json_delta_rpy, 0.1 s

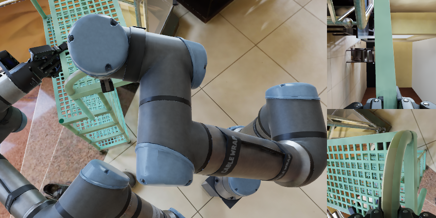R 493 -41 1060, 47 -9 -88, -79 39 -47, 17. L 665 -5 980, 6 -100 0, 0 0 100, 18. Camera 158 38 1580, 26 -22 -94, -65 -76 0

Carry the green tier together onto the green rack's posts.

{"right": {"position": {"x": 1.6, "y": 2.2, "z": -0.8}, "grip": 0.00}, "left": {"position": {"x": 1.7, "y": 2.0, "z": -0.4}, "grip": 0.00}}
